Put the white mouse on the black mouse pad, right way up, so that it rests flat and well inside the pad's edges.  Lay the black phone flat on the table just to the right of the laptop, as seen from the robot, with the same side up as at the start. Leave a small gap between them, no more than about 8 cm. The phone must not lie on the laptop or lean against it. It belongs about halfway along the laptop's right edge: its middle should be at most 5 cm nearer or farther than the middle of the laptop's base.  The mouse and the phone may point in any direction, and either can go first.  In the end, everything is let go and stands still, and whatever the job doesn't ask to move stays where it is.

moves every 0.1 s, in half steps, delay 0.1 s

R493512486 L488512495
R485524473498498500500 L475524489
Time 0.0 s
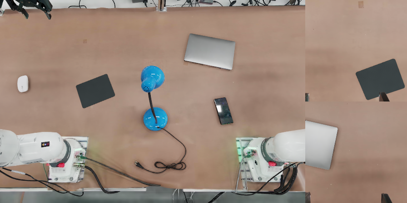C572 R651654405499600500600501498085e644596285 L379658394493600493600507504085e381596280

R469548446496496500500 L449548479502496498500
R454564420 L424564468
R440582389496494498500 L399584453504494498500
R431594366496494498500 L387594438506494498500
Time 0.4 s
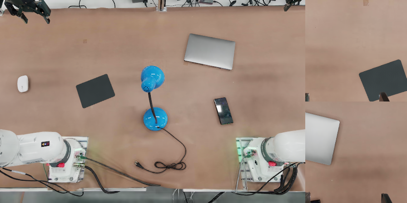C572 R646664399498600496600502501085e644596281 L370667393493599492600507507085e380595278

R428600350498494498500 L384598430508494496500
R430606346498494496500 L386600424508494496500
R432608345498494496500 L388600424508494496500
R434608347498496496500 L392600428508494496500
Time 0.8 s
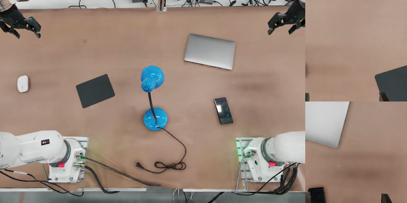C572 R634680380499600491600501505085e643594268 L350684385494600493599506510085e378595274

R434608351498496498500 L394600432508494496500
R432606355498496500500 L394600434508494496500
R430606358500496500500 L392598436508494496500
R426604358500496502500 L391600440508494496500
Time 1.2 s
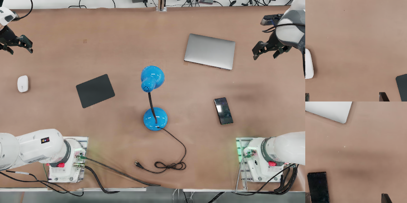C572 R624697360502599486600499510085e643594256 L332700375496600495599505514085e376595273

R426604358498496502500 L389602444508494496500
R426602358498496504500 L389608450506492496500
R428602362498498504500 L389612454506492494500
R431602364498498502500 L388612458506492494500
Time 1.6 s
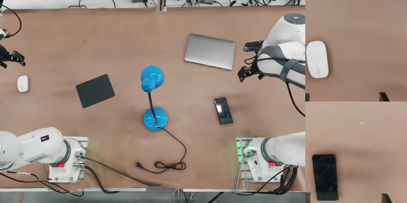C572 R613714340503598482599499514085e643595249 L315716366497600498598503518085e371596276

R437592377500498502500 L396604464506494496500
R444582389500498502500 L404592467504494496500
R455564412 L425574476504496498500
R462550428502500504500 L437558483
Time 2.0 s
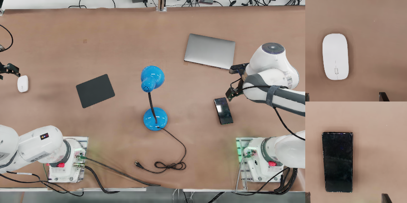C572 R604729322505598479598499518085e644596246 L300732358499600499598501521085e365598284

R471534449 L452538495504498498500
R478524463502502504500 L462524500
R485514475 L470512506
R487510483 L476506507
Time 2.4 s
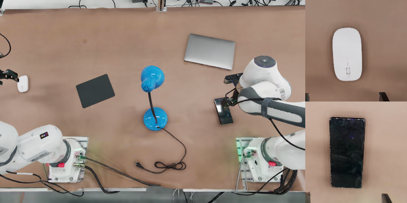C572 R601733316505598479598499519085e644596246 L295737356500600499598500522085e361600288

R489506489502506502500 L480502509
R490504493502506502500 L485498511
R490502493 L487498511
R490502495 L486498509
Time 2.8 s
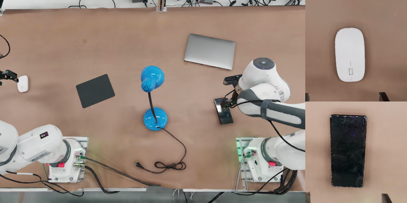C572 R601734315505598479598499519085e644596246 L294738356500600499598500522085e361601288

R490502495 L486498509
R490502495 L488500507
R494502494 L492500504
R498502494 L496502502
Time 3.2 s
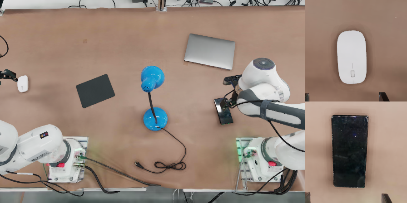C572 R600734315504598479598500517085e644596246 L293737357500600500598500522085e360601289

R500500496
hold
hold
R500496502
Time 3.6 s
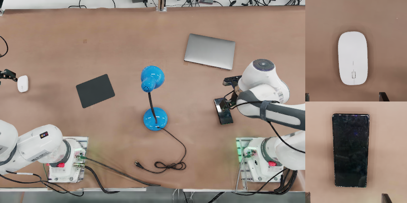C572 R599735315504598480599500517085e644596245 L293738357500600500598500522085e360601289

R500496502
R500496500
R502496500
hold
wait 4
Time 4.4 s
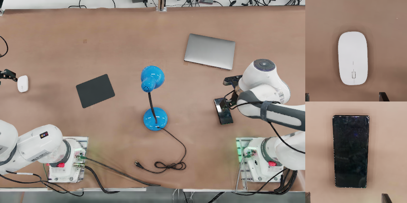C572 R600734315503598480599500517085e645596245 L293738357500600500598500522085e360601289

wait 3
R498516504 L503512510
R498534508 L503524518
R497566516498502500500 L504552534500498500500
R493594524 L507576548
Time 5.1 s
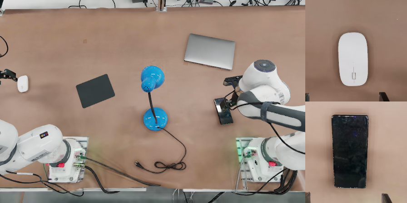C572 R600736315503598482599500517085e643596248 L293739358500600501597500523085e359603291

R493618526494504500500 L505596550
R493632526492504498500 L501608550
R495622520490504499500 L498598540
R495606516490502499500 L496582530
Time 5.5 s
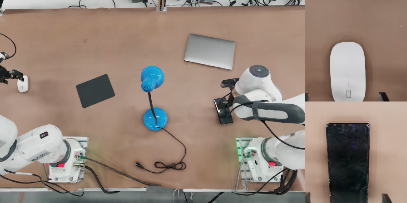C572 R600750317502598483599501514085e637594262 L294752363500600501597500523085e355607299

R493580516492498498500 L495558522
R493562518496496498500 L497540518
R495546518 L499526514
R497538518 L499520514
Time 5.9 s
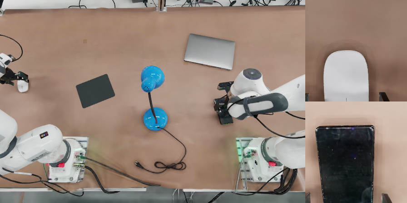C572 R599758318502598480599501514085e632595277 L293760365500600500597500523085e353612305

R499532516 L501516512
R501528514 L501516510
R501528514 L501516510
R503526514 L501514510
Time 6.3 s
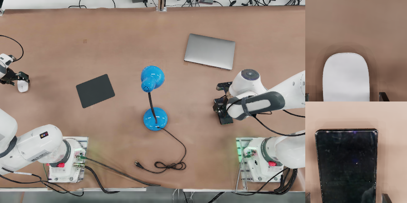C572 R599760318502598480599501514085e631596280 L293761365500600500597500523085e352613306

R503526514 L501512510
R503524512 L501510510
R503522512 L501510510
R503522512 L500508508
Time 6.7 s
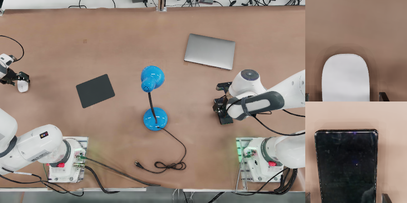C572 R599760318502598480599501514085e631596282 L293762366500600500597500523085e352614306

R503522512 L500506504
R503522510 L500504502
R502520502
R500514498
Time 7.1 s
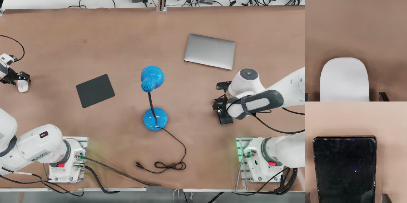C572 R599762320502598480599500515085e630597284 L293763367500600500597500523085e351614307

R500508496
hold
R502494500
R502492500
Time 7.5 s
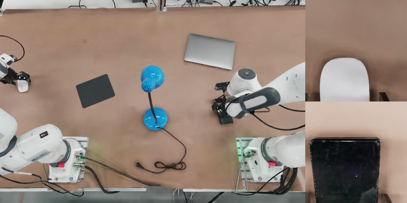C572 R599764320503598479599501515085e629598288 L293763367500600500597500523085e351614307

R502492500
R502492500
R502492500
R502492500
R502492500
R504494498
R504496496
R506498494
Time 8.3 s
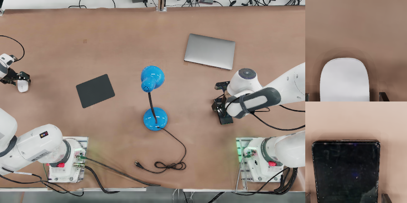C572 R598763321502598480599501515085e630598287 L293763367500600500597500523085e351614307

R504498494
R504500494
R502500496
hold
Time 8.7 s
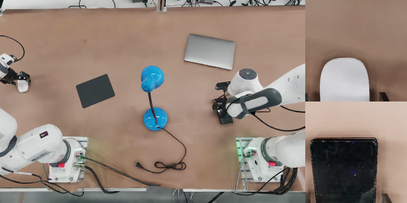C572 R599763320503598480599500515085e630598286 L293763367500600500597500523085e351614307

hold
hold
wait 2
R498500500500500500460 L502498498500498500460
R498500502500500500460 L502498498500498500460
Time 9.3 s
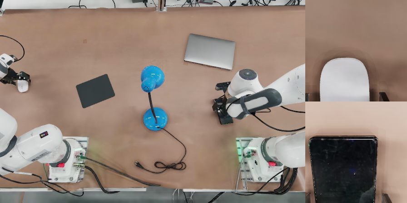C572 R599763320503598480599500515084e630598286 L293763367500600500597500523084e351614307

R498500502500500500460 L502498498500498500460
R498500500500500500460 L502498498500500500460
R498500502500500500460 L502498498500500500460
R498500502500500500460 L502498498500500500460
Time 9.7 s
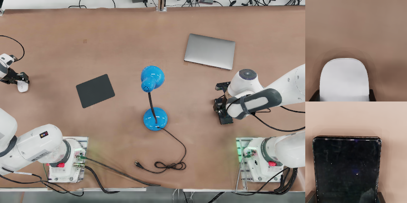C572 R599763320503598480599500515072e630598286 L293763367500600500597500523057e351614307

L500498498500500500460
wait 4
R498490502 L502490498
R498482502 L502480498
R498460502 L502458498
R498440502 L504436496
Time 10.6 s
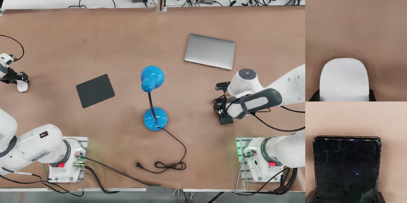C572 R599762320504598479599500515072e631597283 L293761367500600502597500523057e352613305

R505412518502504502490 L528412491498510498490
R512392531502508504490 L549396485496518500490
R530396569502514504490 L597406477494532500490
R545408600502516506490 L637422471494540502490
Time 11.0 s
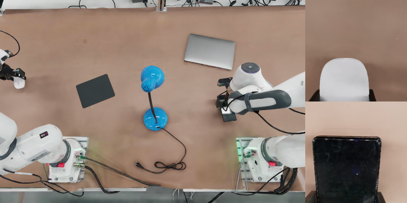C572 R601750324505598479599497513072e634595274 L298748368501600503598499517057e357607298

R559442625500516508490 L666452465494546502490
R572472642498514506490 L678476462496548502490
R576498650496514504490 L678490462496548502490
R572514652494512502490 L670496465498548504490
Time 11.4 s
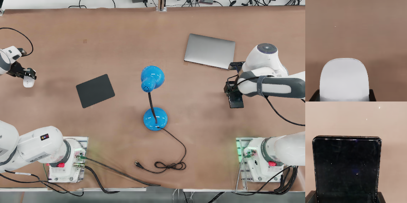C572 R612739342502598482600499502072e638594271 L325743365503600501600497495057e367599288

R566524655494512502490 L665496469500548506490
R565530657492512504490 L663494473500548506490
R565530659492510504490 L661492477500548506490
R567528659492510504490 L661490479502548506490
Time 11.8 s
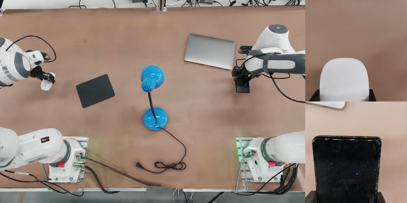C572 R623739363500598482600499493072e639597285 L352743360503600499596497473057e375596280

R569528661494510504490 L661490481502548506490
R569526661494510504490 L661490483502548504490
R569528661496510504490 L663492485504546504490
R569528661496510504490 L668492487504544502490
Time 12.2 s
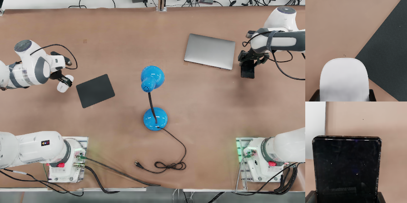C572 R634739385498598481599499485072e641602301 L378743357501600499586498449057e381595275

R562532649496508504490 L656498490504538502490
R555534635494508504490 L642502492502534500490
R544536612494506504490 L612512496502526500490
R535536594496504504490 L588520501502520500490
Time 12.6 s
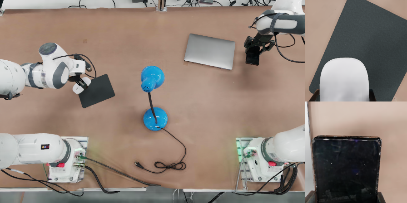C572 R644739405497598481598498478072e644610313 L400743354500600499573499432057e385595273

R522536571496502506490 L558530507502512500490
R513534553496500506490 L539538510500508498490
R506534536496498506490 L523536511
R501534524498498506490 L515532513
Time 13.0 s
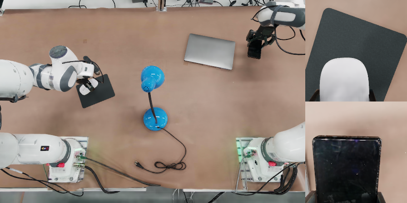C572 R647740413498598480597498476072e645615320 L406746353501600500569500428057e387595274

R497532514498498506490 L513522513
R497530510498498506490 L513516515
R496528508498498506490 L511510517
R496528508498498506490 L511508517
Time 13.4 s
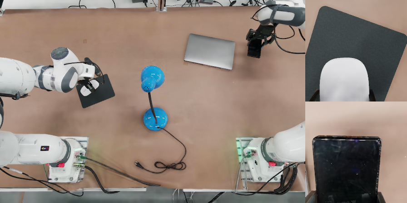C572 R648740414498598480597498476072e645617321 L406748352501600500569499428057e387595277

R496528508498498506490 L511508517
R496526508498498506490 L511508517
R494520508498498506490 L511508515
R492510506500498506490 L511508513
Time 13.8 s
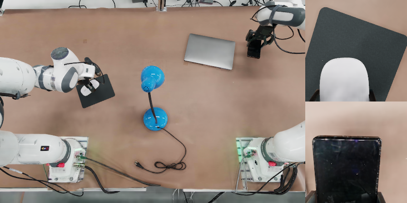C572 R648744414497598479597498477072e645618323 L406748353501600500569499427057e387596278

R490502505 L507506512
R490496501 L504504508
R492492498
R496494496
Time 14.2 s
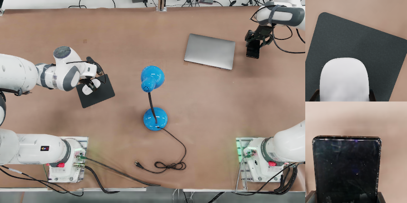C572 R647744415496598479597500477072e646619324 L408749355501600499568499427057e387596280

R498494496 L496496498
R500496494 L496496498
R500496494 L496496496
R502496494 L498496496
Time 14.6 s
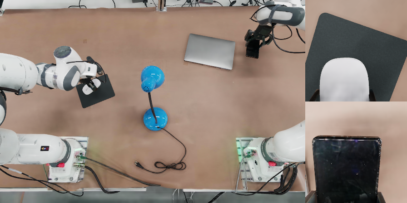C572 R647744415495598479597500477072e646619324 L407749355501600499569499427057e387596281

R502496494 L498496496
R502496494 L498496496
R502498494 L498496496
R500500494 L498496496
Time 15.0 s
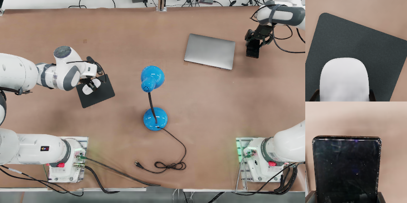C572 R647744415495598480597500477072e646619324 L408749355501600499569499427057e387596281

R500500496 L498496496
L498496496
L498496496
L498496496
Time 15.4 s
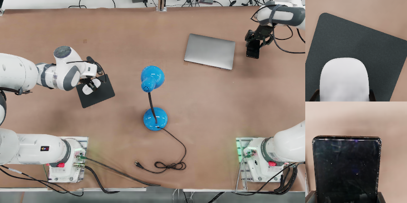C572 R647744414495598479597500477072e646619323 L408749355501600500569499427057e387596281

L498496496
L498498496
L498498496
hold
hold
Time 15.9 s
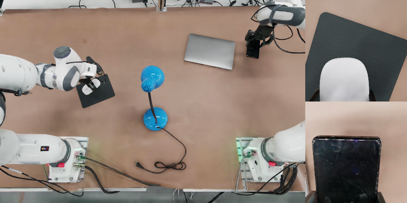C572 R647744415495598480597500477072e646618323 L407749354501600500569499427057e387596280

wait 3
R500518500 L502512500
R500534500 L502522502
R500560500 L504540502
R500582500 L506558504
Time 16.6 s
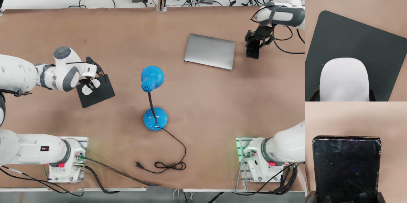C572 R647746414495598480597500477072e646619324 L407749354500600500569500427057e387596281

R500588504 L506566506
R500586506 L506570506
R500568508 L506562508
R501552510 L508552508
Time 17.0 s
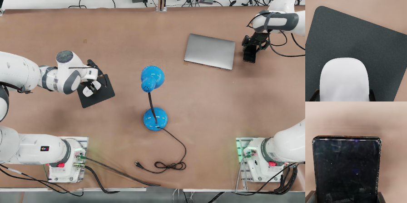C572 R647757413495598480597500477072e646623327 L407756353500600501569501427057e387598286

R501534510 L509540512
R501524512 L511532513
R501520512 L509526516
R501518512 L509524516
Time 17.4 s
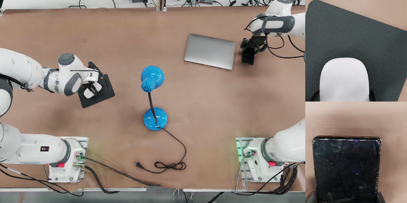C572 R647760413495598480597500477072e646625329 L407759352500600500569500427057e387599289

R501520512 L509524516
R501520512 L509524516
R501520512 L509524516
R501518512 L509522516
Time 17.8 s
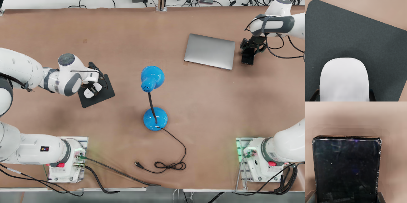C572 R647761413495598480597500477072e646625329 L407759352500600500569500427057e387599290

R501516512 L509522516
R501514512 L509522516
R501510510 L509520514
R500504506 L507518510
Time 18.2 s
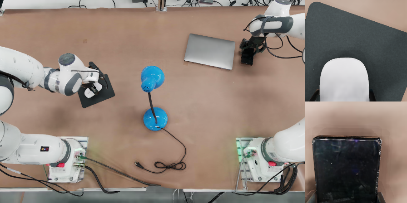C572 R647763414495598480597500477072e646626330 L407760354501600500569500427057e387600292

L504512504
R500496498 L502504502
R500494496
R500496494 L498496498
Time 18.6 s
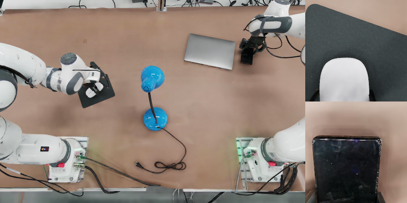C572 R647763415495598480597500477072e646628331 L408762354501600499569499427057e387601295

R498496494 L498496498
R498496494 L498496498
R498496494 L498496498
R500496494 L498496498
R500496494 L498496498
R500496496 L498496498
R500496496 L498496498
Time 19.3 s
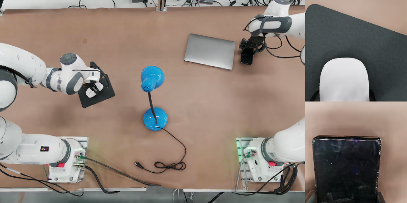C572 R647763415495598480597500477072e646627331 L408762354501600499569499427057e387601295

R500496498 L498496498
R500496498500500500514 L498496498502502502528
R500496498500500500513 L498496498502502502528
R500496498500500500513 L498496498502502500528
R500498498500500500509 L500496498500500500523
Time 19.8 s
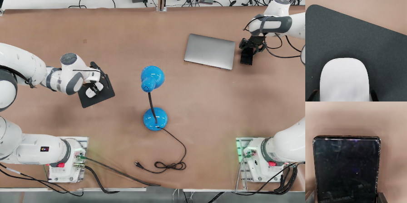C572 R647762415495598480597500477085e646627331 L408762355501600500568500427073e387601295

R500504496 L500496496500500500511
R500508496 L500498496
R500510494 L500498496
R500510496 L500498496
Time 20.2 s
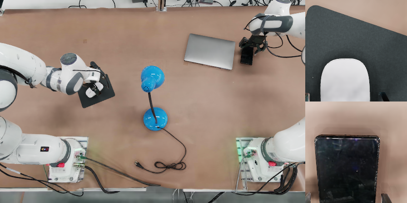C572 R647762414495598479597500477085e646627330 L408762355501600500568500427085e387601295

R500506500 L500498496
R500504504 L500498496
R500504506 L500498496
R500504506 L500498496
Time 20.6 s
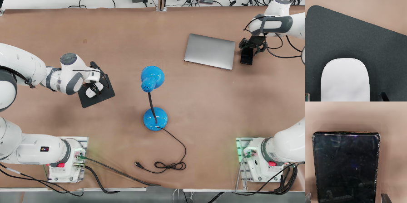C572 R647762414495598479597500477085e646627330 L408762355501600500568500427085e387601294

R500488506 L500484496
R500474506 L500470498
R500440504 L500438498
R500406504 L502408496
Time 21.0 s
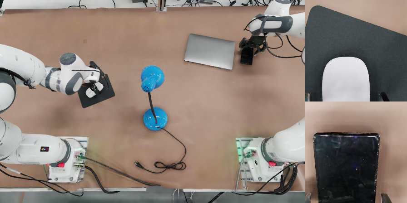C572 R647760415495598480597500477085e646624328 L408758355501600500569500428085e387599288

R500380498 L500386496
R500366494 L496374496
R500382492 L494388494
R501402490 L494406492
